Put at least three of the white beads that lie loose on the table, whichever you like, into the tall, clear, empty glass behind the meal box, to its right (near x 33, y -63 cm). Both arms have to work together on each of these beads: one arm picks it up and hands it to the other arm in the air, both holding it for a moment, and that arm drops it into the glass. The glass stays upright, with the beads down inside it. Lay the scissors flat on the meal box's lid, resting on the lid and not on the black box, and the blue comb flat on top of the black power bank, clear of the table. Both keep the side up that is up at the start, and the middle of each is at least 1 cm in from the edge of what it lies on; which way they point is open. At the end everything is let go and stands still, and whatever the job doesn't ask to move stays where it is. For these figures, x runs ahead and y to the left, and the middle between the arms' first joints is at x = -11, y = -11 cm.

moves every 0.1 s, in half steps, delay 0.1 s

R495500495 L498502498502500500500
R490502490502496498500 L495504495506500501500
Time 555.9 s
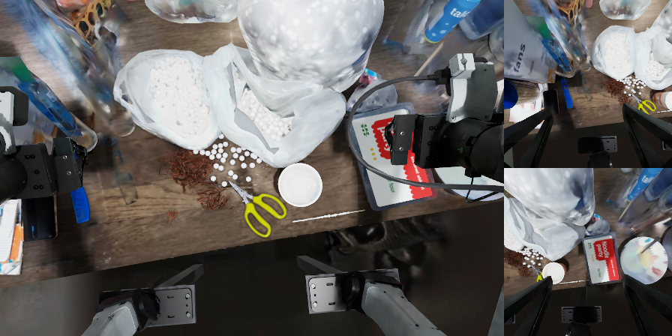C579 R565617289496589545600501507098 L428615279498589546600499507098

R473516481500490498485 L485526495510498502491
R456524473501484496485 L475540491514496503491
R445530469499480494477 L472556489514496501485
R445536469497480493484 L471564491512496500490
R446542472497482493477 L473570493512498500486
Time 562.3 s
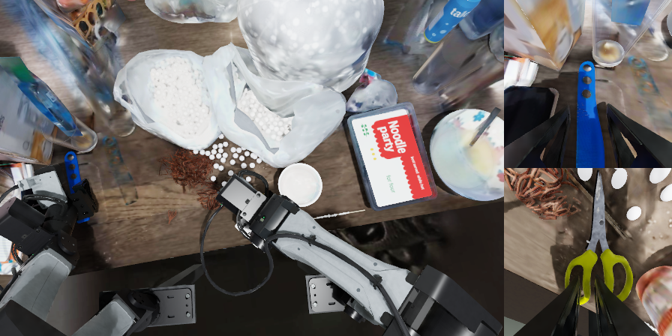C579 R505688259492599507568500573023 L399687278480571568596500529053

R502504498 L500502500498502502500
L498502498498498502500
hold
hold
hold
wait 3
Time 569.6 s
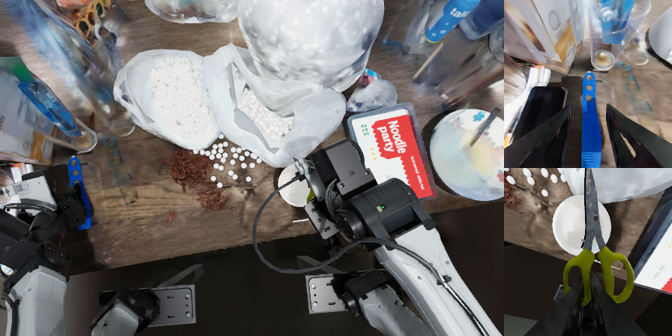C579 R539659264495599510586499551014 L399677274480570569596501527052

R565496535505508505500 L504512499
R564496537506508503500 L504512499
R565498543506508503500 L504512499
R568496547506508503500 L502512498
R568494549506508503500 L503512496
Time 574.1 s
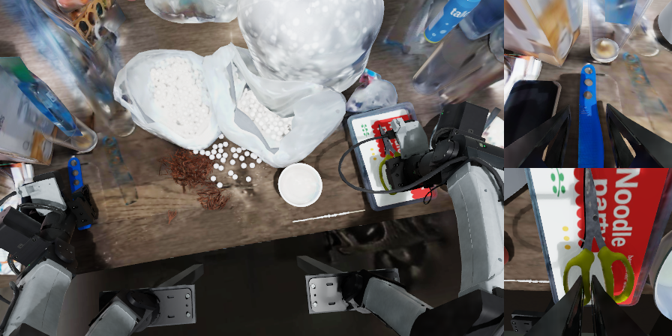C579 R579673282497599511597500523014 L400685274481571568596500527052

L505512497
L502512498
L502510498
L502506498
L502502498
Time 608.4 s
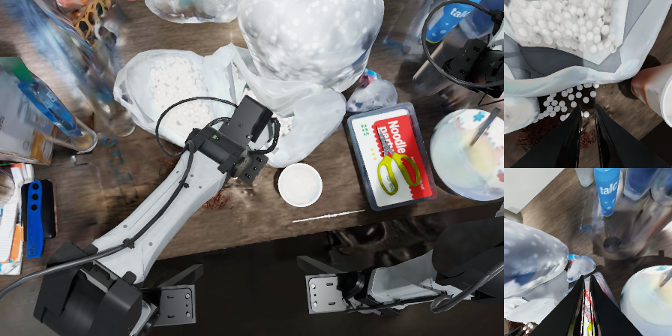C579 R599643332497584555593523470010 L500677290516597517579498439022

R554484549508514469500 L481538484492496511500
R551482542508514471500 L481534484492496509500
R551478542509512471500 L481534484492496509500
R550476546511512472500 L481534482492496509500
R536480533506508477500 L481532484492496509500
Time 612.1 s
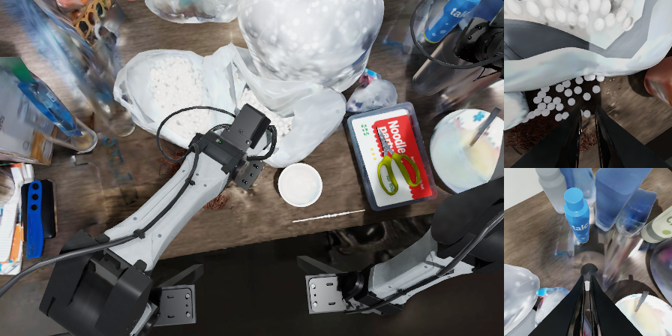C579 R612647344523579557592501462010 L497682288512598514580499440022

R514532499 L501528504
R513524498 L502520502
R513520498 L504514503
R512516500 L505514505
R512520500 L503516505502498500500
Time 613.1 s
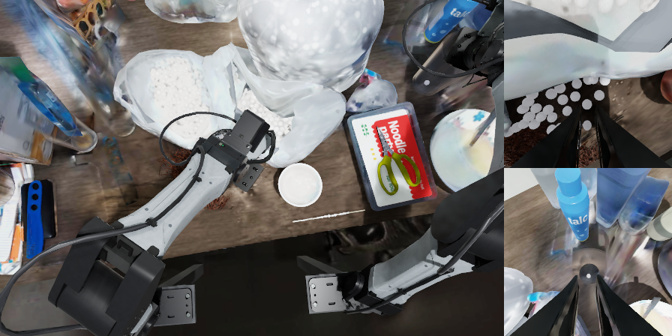C579 R612653345523580556592501462026 L497689287511599513580499440022

R501500504 L503500507
R504500503500502498500 L501500506
R506498501 L503500507
R506498501 L503500507
R506498501 L503500507
R506498501 L503500507
R506498501 L503500507
R506498503 L501500506
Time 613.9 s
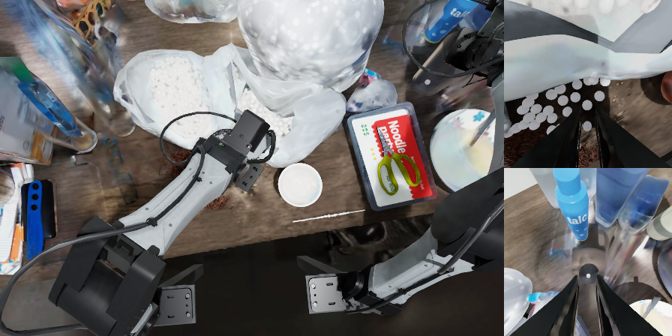C579 R613654344523580556592500461026 L497689288511599513580499441022

R504498503 L501500504
R504496503
R504494503
R502494502
R502494502
R502494502
R502494502
R502494502
R502494502
R503478505504500501500 L500498500500500500495
R502460509506500499500 L500498500500500500495
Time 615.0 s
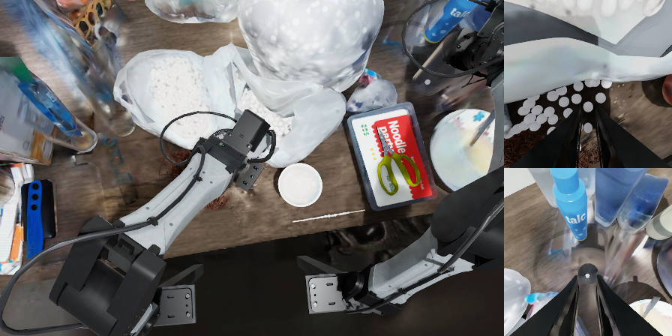C579 R613654344524580555592500461026 L497689288511598514581499441021

R499430506507498503500 L500498500500500500495
R495406505511498506500 L500498500500500500495
R495414507511498504500 L500498500500500500495
R476426489510494512500 L500498500500500500495
R457434469508490522500 L500498500500500500495
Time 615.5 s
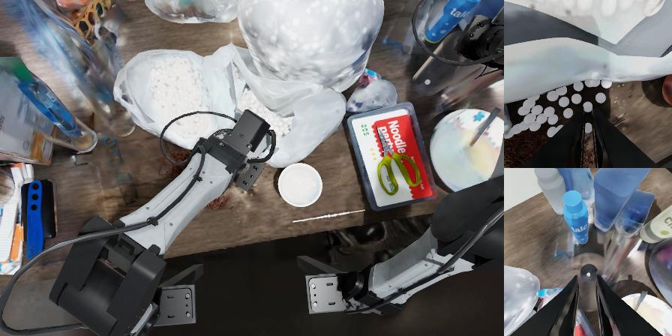C579 R612645344522580555592502461026 L497689288511598514581499441012

R444452453505488529500 L502498500502500500495
R439450446506488532500 L502498500502500498495
R435458433504488533505 L500498500500500500495
R432474428501488537505 L500498500500502500509
R430478428499486538511
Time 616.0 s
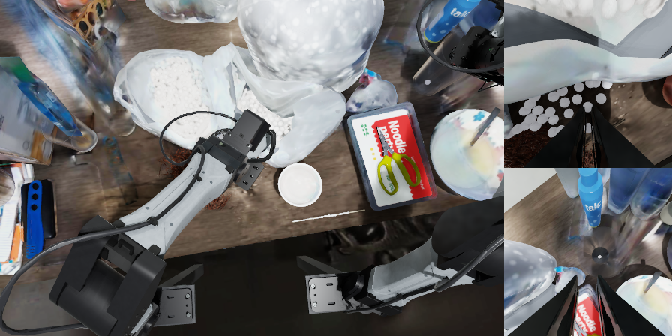C579 R601644333502586551593517466030 L497689288511598514581499441011

R428474427501486539508
R427466431503484539508 L502494500
R424464431505484540500 L504490503502502498500
R421464434507484540500 L508466510505502495500
R418466436504484542500 L513442517507502493500
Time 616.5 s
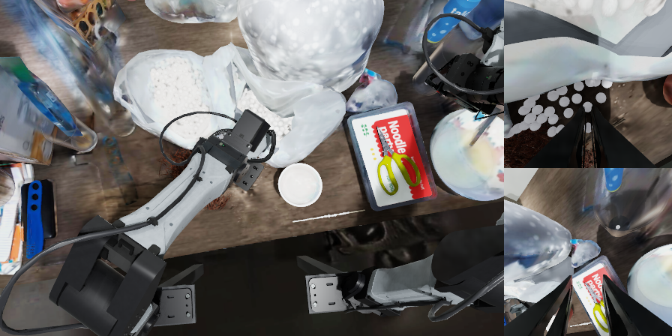C579 R591644320481587545588536469042 L497689288511598514581499441011

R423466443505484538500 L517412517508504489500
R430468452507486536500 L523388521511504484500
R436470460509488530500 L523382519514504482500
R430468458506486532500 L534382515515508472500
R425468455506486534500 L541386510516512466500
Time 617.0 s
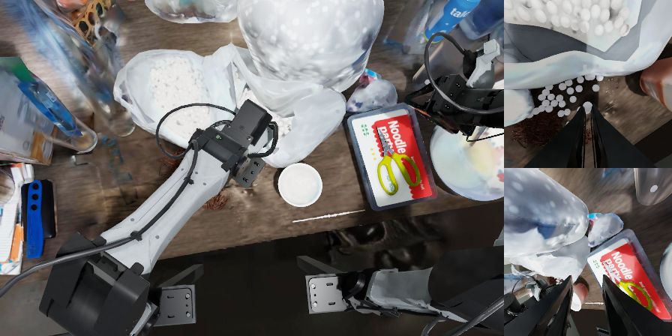C579 R578644310459583539580553472042 L498677288512598514581498441011

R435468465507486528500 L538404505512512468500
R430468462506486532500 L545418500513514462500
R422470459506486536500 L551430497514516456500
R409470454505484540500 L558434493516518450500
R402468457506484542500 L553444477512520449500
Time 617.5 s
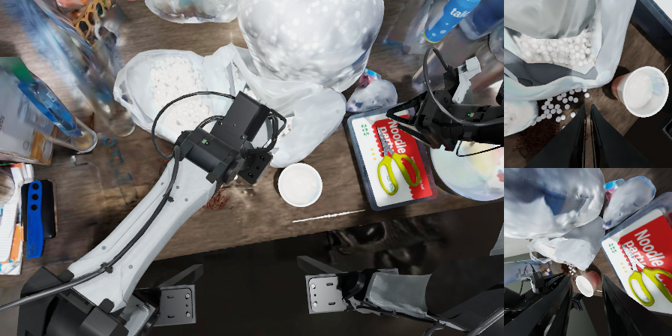C579 R566644302441574532569567473042 L507663290536590523575486435010

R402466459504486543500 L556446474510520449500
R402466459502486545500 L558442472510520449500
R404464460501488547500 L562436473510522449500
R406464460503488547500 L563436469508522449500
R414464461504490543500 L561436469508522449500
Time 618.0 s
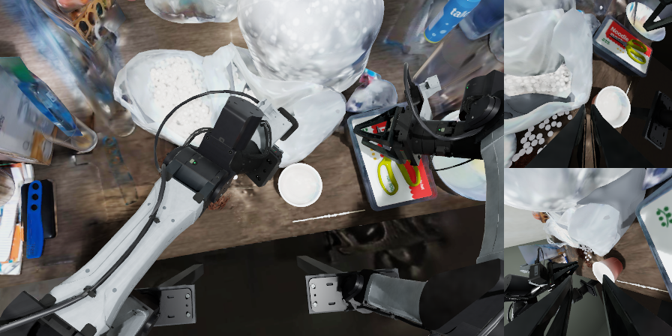C579 R551644295424560523555579474042 L517656290562574527563474427010

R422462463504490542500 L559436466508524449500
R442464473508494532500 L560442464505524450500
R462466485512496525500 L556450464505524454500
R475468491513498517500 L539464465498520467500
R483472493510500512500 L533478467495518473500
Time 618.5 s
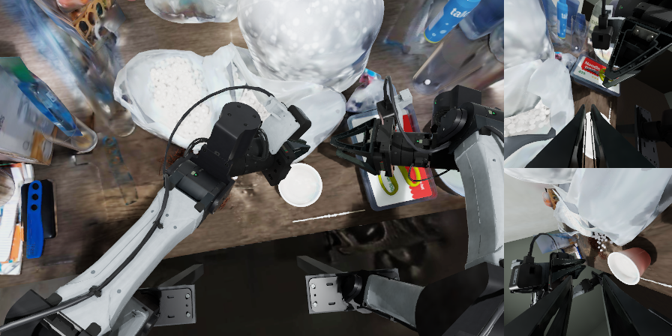C579 R540643290413546518541587474042 L529645289585546525543465417010

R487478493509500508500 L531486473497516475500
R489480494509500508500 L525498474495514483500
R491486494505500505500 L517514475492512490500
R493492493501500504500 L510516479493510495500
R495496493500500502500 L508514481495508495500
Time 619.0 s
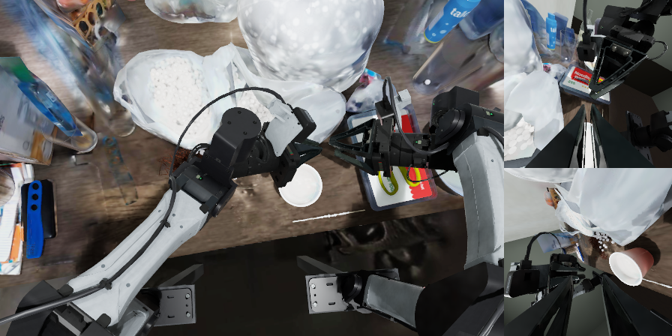C579 R540643290413546518541588474042 L533643288591536522536461415010

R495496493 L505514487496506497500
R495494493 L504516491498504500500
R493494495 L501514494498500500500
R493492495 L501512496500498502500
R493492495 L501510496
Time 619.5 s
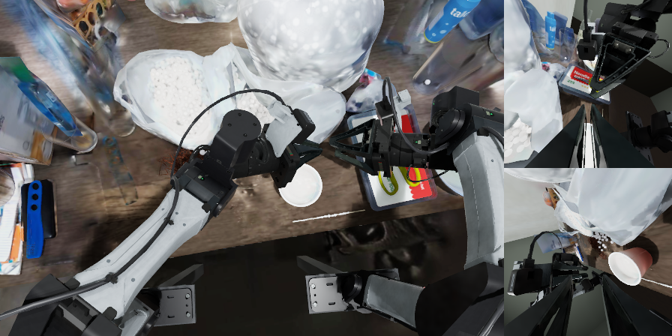C579 R540644290413546518541587473042 L533645288591536522536461415010

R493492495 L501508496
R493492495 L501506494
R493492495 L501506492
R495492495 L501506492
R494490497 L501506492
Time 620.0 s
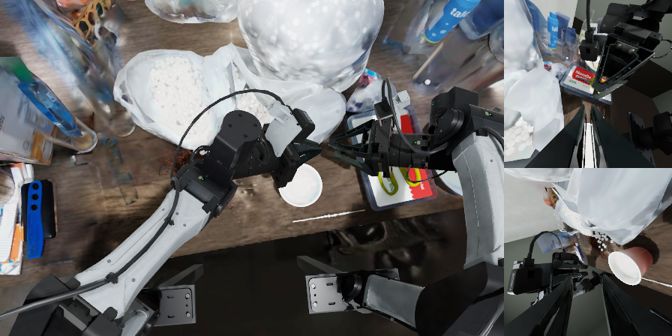C579 R540644289413546517541587473042 L533645289590536523537461416010

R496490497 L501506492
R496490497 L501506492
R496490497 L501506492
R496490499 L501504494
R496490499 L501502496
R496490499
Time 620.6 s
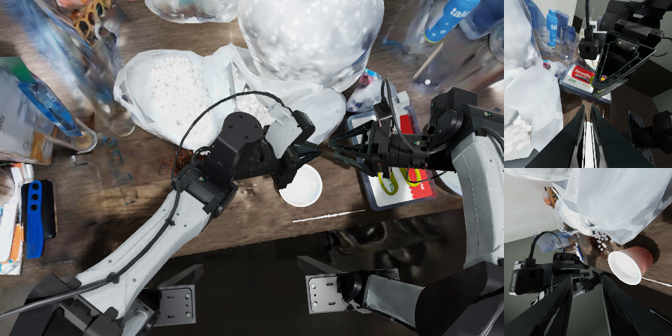C579 R540644289413546517541587473042 L533646288590537522537461416010

R496490499
R496490499 L500488500502500500514
R498490500 L497476504504500503512
R498492500 L485480505501496514506
R498494500 L478472510504490521500
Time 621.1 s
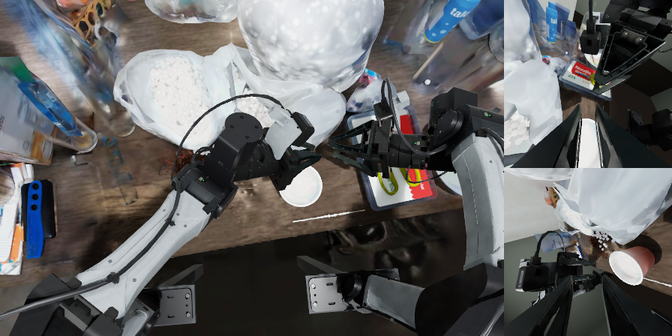C579 R539643289413545518540588473042 L532649287589541520538458418022

R500496498 L472464521509486526500
R500496498 L467462526513484531500
L466474528510484534500
L466488528507482536500
L466494530507482538500
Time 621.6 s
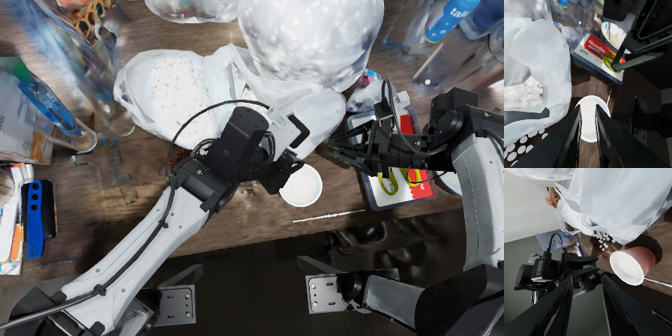C579 R539643289413545518540588474042 L524656285571568520557462427022

L464502530505482540500
L463510532502480541500
L462516531498478542500
L462514531498478542500
L462512531498478542500
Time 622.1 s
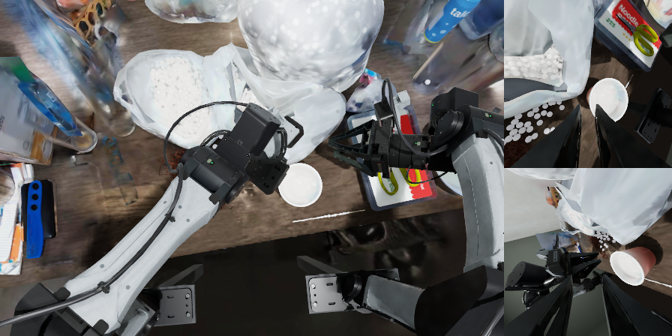C579 R539643289413545518540588474042 L515663285545588518573476436022

L462512531498478540500
L460514529498478540500
L464520530501480537500
L470526529502482533500
L481532525504488521500
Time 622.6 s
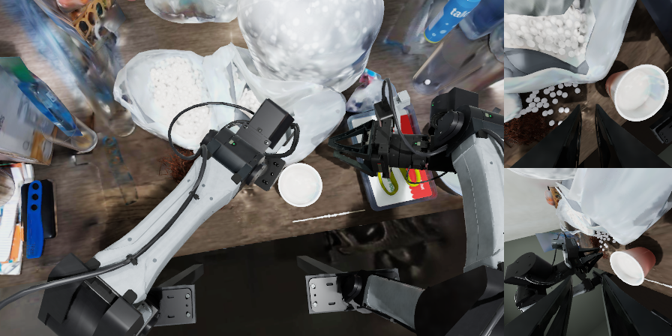C579 R539643289413545518540588475042 L507670286517598513583493445022

L488530520506490513500
L493524515507494507500
L491528506503494507500
L489530502501496506500
L489526502501496506500
